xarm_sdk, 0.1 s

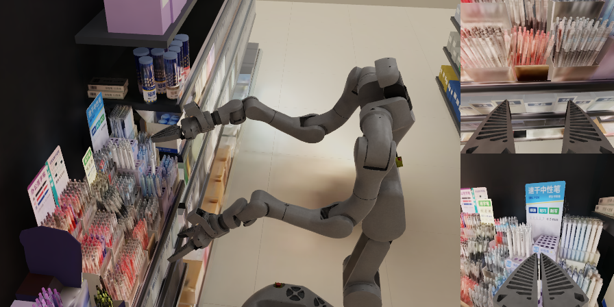R 667 -61 312, 90 36 -25, 37 -93 0, 5. L 524 224 24, 76 -1 -65, -2 -100 -1, 119. Base. Camera 89 1535 1385, 14 -81 -56, -99 -17 0
right.set_servo_cartesian([666.7, -60.8, 311.8, 179.6, -75.5, 22.3])
right.set_gripper_position(33)
left.set_servo_cartesian([524.5, 223.9, 24.0, -179.4, -49.3, -1.6])
left.set_gripper_position(840)
base.move(0.0, 0.0, 0.0)

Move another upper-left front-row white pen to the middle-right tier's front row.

right.set_servo_cartesian([666.8, -60.2, 302.6, 180.1, -75.4, 21.9])
right.set_gripper_position(0)
left.set_servo_cartesian([524.5, 223.9, 24.1, -179.4, -49.3, -1.6])
base.move(-0.1, -0.1, 0.0)
